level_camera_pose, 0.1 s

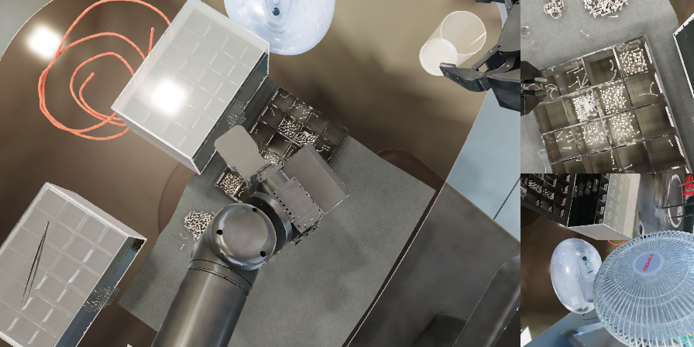R 252 742 314, -74 56 37, 42 -4 91, 105. L 36 931 77, 1 100 0, 79 0 62, 5. Camera 976, 0 99 16, 100 0 0
R563686329426556537542496591105 L509733269501600500579500562005

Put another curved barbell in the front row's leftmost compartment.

L510734270500600500580500560000
